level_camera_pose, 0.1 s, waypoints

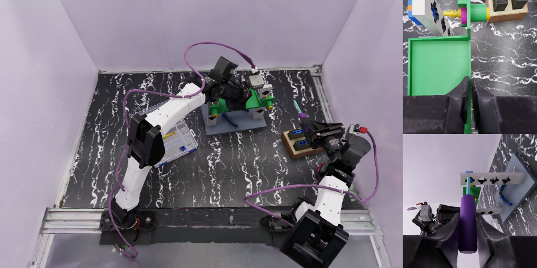R 343 716 468, -21 11 97, 10 99 -9, 22. L 144 746 564, 77 62 14, 16 3 -99, 3. Camera 939, -2 86 51, 100 2 0
R586679367479511597510599491022 L536686391577562514516503401003

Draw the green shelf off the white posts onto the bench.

R586679367480510597511599492000 L536686391578561514516503401000
